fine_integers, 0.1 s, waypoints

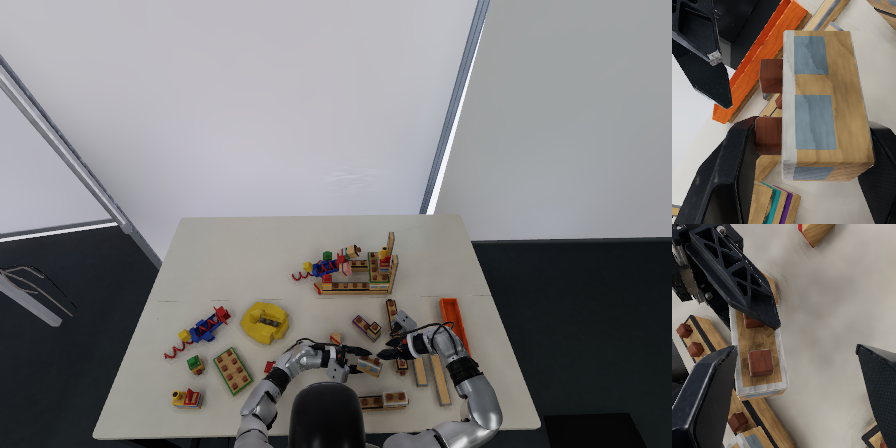R 283 -156 118, 16 74 -65, 67 -57 -48, 56. L 267 -107 79, -3 -97 -22, -58 20 -79, 43. Camera -64 -9 1015, 67 -3 -74, -4 -100 0
28315,-15589,11843,-22177,-7814,-5627,5588,26682,-10720,7933,6478,-20860,16492,4275

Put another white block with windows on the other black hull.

26170,-14108,10840,-20048,-7567,-5276,5606,26983,-10705,8371,6716,-20656,16702,3036
